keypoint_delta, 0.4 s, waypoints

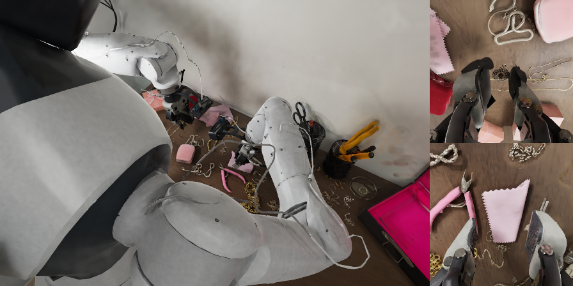R 79 814 539, -26 95 15, 51 1 86, 57. L -106 793 668, 22 97 -13, -57 2 -82, 17. Camera 846, 0 80 59, 100 0 0

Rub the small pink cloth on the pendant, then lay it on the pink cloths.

R484497512528509478532509486 L475475510582462474562462451
